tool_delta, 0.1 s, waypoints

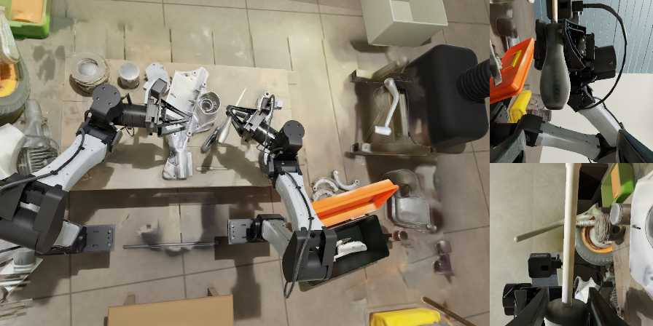R 158 789 312, -81 11 57, 11 99 -3, 27. L 26 768 264, 100 1 -4, 1 -100 1, 61. Camera 1278, 24 95 20, 97 -24 0

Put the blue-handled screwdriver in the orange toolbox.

R597520450483537481473 L543509461507524511506
